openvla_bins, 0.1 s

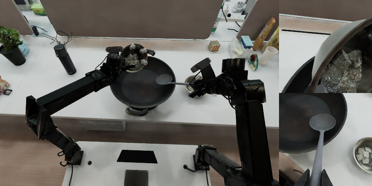R 221 -36 672, -39 -13 91, 84 -47 29, 15. L -94 -162 848, 14 -50 85, 99 -1 -16, 4. Camera 855, -2 -56 -83

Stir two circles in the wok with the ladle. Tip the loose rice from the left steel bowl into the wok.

128 128 128 128 128 128 0 130 130 126 138 123 132 0
